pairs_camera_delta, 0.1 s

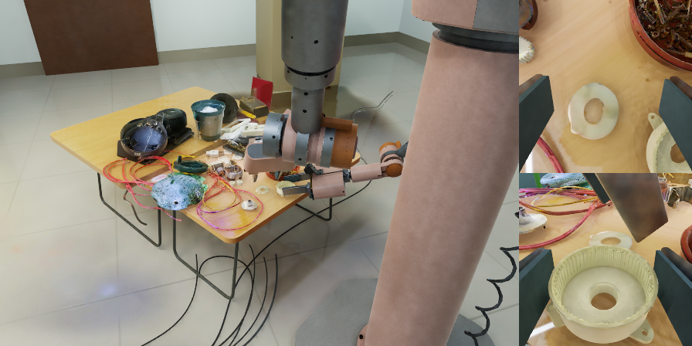R 81 35 1121, -95 16 25, 13 -53 84, 52. L 18 9 1129, -13 43 89, 98 -8 19, 58. Camera 653, 0 -85 -53

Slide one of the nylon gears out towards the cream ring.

R: position x=+3 y=+3 z=+1 rotation rx=+0.2 ry=+0.2 rz=-0.4 grip=-5 | L: position x=-14 y=-10 z=-2 rotation rx=+0.0 ry=+4.5 rz=+16.2 grip=+14
